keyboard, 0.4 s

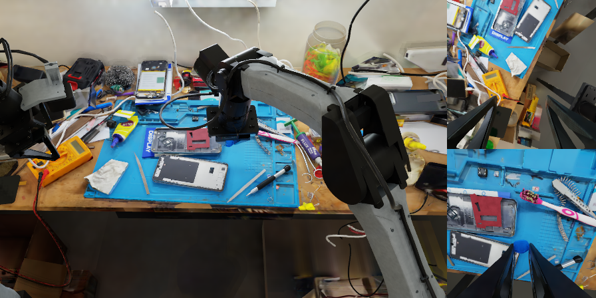R 8 640 538, -7 97 21, 99 5 11, 24. L -316 510 434, 32 94 13, 41 -1 -91, 77. Camera 703, 0 78 62, 100 1 0

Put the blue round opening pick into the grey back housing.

R> a52 f2 w14 i8 q7 j1 x12
